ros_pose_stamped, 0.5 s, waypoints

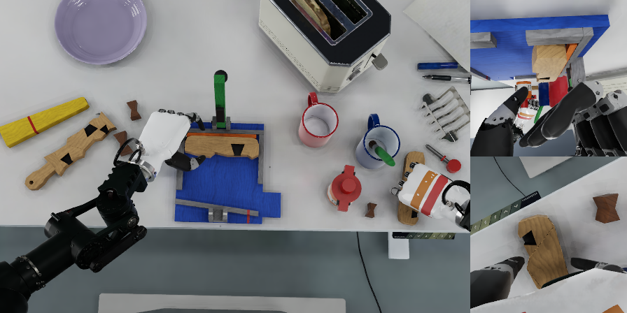R 368 -383 27, -4 8 -100, 44 90 5, 49, tips -52 99 198, -57 165 213, -54 106 159, -75 108 152, -95 111 146. L 466 37 63, 7 -81 -59, 100 3 7, 49, tips 34 102 189, 37 182 197, 42 129 142, 58 138 132, 77 145 123. Camera 166 -37 1260, 22 1 -97, 3 -100 0
right_pose: {position: {x: 0.3675, y: -0.3829, z: 0.0268}, orientation: {x: -0.222, y: -0.974, z: -0.035, w: 0.031}}
right_gripper: {position: 0.0488}
right_thumb: {thumb_x: -0.0515, thumb_y: 0.0988, thumb_z: 0.1976}
right_index: {index_x: -0.0572, index_y: 0.1654, index_z: 0.2129}
right_middle: {middle_x: -0.0545, middle_y: 0.1062, middle_z: 0.1585}
right_ring: {ring_x: -0.0750, ring_y: 0.1076, ring_z: 0.1516}
right_little: {little_x: -0.0955, little_y: 0.1112, little_z: 0.1457}
left_pose: {position: {x: 0.4659, y: 0.0372, z: 0.0629}, orientation: {x: 0.634, y: 0.627, z: -0.292, w: 0.348}}
left_gripper: {position: 0.0495}
left_thumb: {thumb_x: 0.0336, thumb_y: 0.1017, thumb_z: 0.1887}
left_index: {index_x: 0.0374, index_y: 0.1825, index_z: 0.1970}
left_middle: {middle_x: 0.0422, middle_y: 0.1288, middle_z: 0.1418}
left_ring: {ring_x: 0.0576, ring_y: 0.1379, ring_z: 0.1321}
left_little: {little_x: 0.0770, little_y: 0.1454, little_z: 0.1228}

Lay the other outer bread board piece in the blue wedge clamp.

right_pose: {position: {x: 0.3681, y: -0.3829, z: 0.0149}, orientation: {x: -0.221, y: -0.974, z: -0.033, w: 0.032}}
right_gripper: {position: 0.0111}
right_thumb: {thumb_x: -0.0510, thumb_y: 0.1026, thumb_z: 0.1967}
right_index: {index_x: -0.0572, index_y: 0.1612, index_z: 0.2131}
left_pose: {position: {x: 0.4658, y: 0.0371, z: 0.0627}, orientation: {x: 0.634, y: 0.627, z: -0.292, w: 0.347}}
left_gripper: {position: 0.0555}
left_thumb: {thumb_x: 0.0337, thumb_y: 0.1020, thumb_z: 0.1887}
left_index: {index_x: 0.0374, index_y: 0.1823, index_z: 0.1970}
